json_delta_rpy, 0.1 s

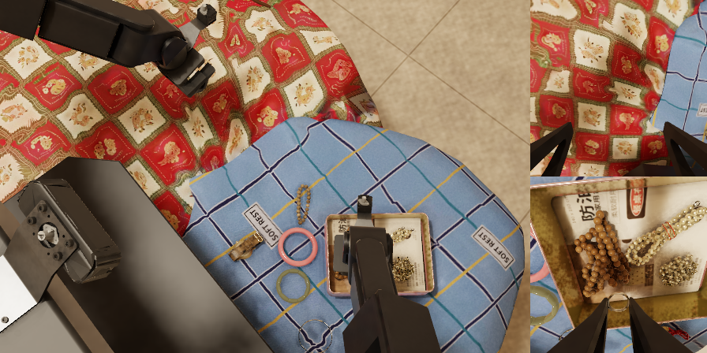R 426 -135 70, 6 -4 -100, 71 -70 7, 21. L 387 327 208, 19 2 -98, 12 -99 1, 89. Camera 137 -203 1285, 21 25 -95, 77 -64 0

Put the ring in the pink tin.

{"right": {"position": {"x": 2.6, "y": -7.9, "z": -9.2}, "rotation": {"roll": -0.5, "pitch": 0.0, "yaw": 0.1}, "grip": 0.00}, "left": {"grip": 0.90}}
